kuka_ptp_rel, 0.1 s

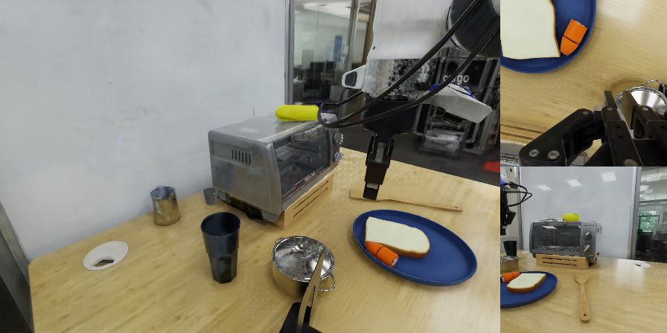R joints 9 -16 6 -144 2 129 -4, 423 117 195, 1 -1 -100, -29 96 -1, 15. Camera 299 535 415, 66 -63 -41, -69 -72 -2

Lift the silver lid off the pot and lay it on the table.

PTP_REL {A1 0.52, A2 3.61, A3 0.82, A4 1.97, A5 -0.82, A6 1.80, A7 -0.67}
GRIP(15.3)
